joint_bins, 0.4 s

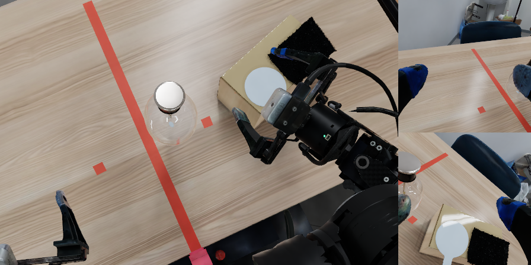R joints -43 39 9 121 5 8 0, 260 -178 228, 89 33 -31, 45 -77 45, 92. L joints 51 -36 -9 118 -29 -8 -19, 235 178 236, 94 -32 -10, -32 -95 4, 92. Camera 56 2 895, 24 -11 -96, -41 -91 0

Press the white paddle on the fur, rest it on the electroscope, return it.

113 127 141 118 150 137 138 209 128 128 128 128 128 128 128 255
